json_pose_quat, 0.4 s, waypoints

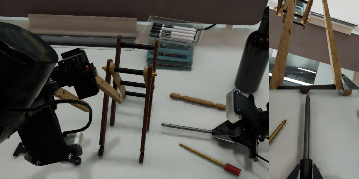R 471 -212 23, 15 81 -56, 99 -10 12, 16. L 310 92 318, 88 -6 -48, -11 94 -32, 80. Camera -28 -56 625, 72 7 -69, 10 -100 0
{"right": {"position": [0.471, -0.212, 0.023], "rotation": [0.272, -0.637, -0.612, -0.382], "gripper": 0.016}, "left": {"position": [0.310, 0.092, 0.318], "rotation": [0.500, -0.132, 0.849, -0.111], "gripper": 0.080}}

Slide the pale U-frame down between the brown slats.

{"right": {"position": [0.472, -0.212, 0.023], "gripper": 0.000}, "left": {"position": [0.317, 0.027, 0.311], "rotation": [0.513, 0.074, 0.855, -0.030], "gripper": 0.038}}
